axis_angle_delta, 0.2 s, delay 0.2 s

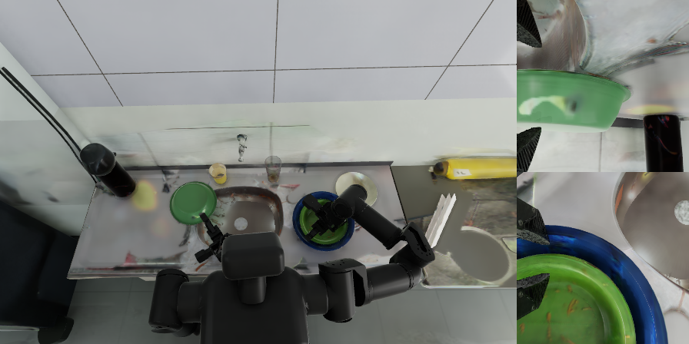R 293 -264 76, 0 22 -97, 64 -75 -17, 37. L 433 245 17, 79 53 -29, 24 16 96, 89. Camera -82 -21 1329, 50 -2 -87, -6 -100 -1

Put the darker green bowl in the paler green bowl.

right position: 0.7 0.1 -2.8; rotation: 0.38 0.92 0.02 4.7; gripper: 4.0
left position: 2.9 1.5 2.0; rotation: 0.32 -0.94 0.06 1.9; gripper: 8.0
